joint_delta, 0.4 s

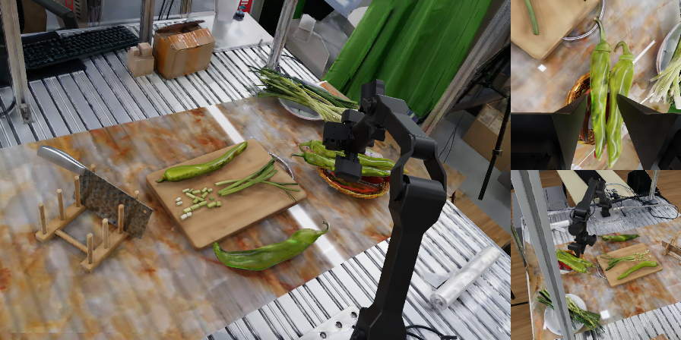R joints -37 128 110 -51 -3 -86, 421 -303 97, 32 -17 -93, 70 -62 35, 44. Camera -28 479 804, 48 -53 -69, -55 -80 23

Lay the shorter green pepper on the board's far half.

R510525472554514537499
